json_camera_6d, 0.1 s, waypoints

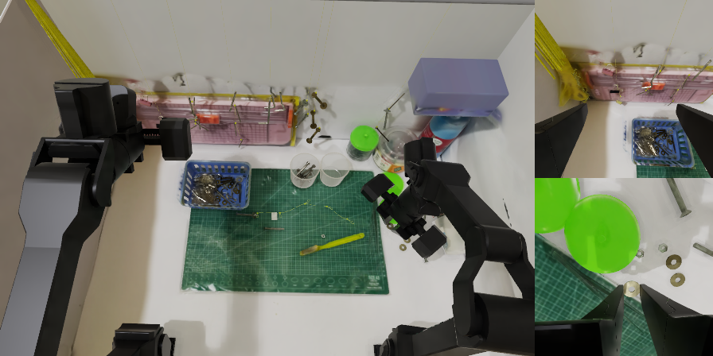R 277 105 789, -1 43 90, 60 72 -34, 13. L -210 -87 595, 0 -42 91, 100 1 0, 86. Camera 790, 0 -43 -90
{"right": {"position": [0.277, 0.105, 0.789], "rotation": [0.798, -0.541, 0.264, 0.602, 0.723, -0.339], "gripper": 0.013}, "left": {"position": [-0.210, -0.087, 0.595], "rotation": [0.004, -0.909, -0.416, 1.000, 0.005, -0.002], "gripper": 0.086}}

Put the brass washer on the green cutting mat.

{"right": {"position": [0.252, 0.099, 0.774], "rotation": [0.803, -0.535, 0.264, 0.596, 0.729, -0.336], "gripper": 0.009}, "left": {"position": [-0.209, -0.087, 0.595], "rotation": [0.005, -0.909, -0.416, 1.000, 0.006, -0.002], "gripper": 0.086}}
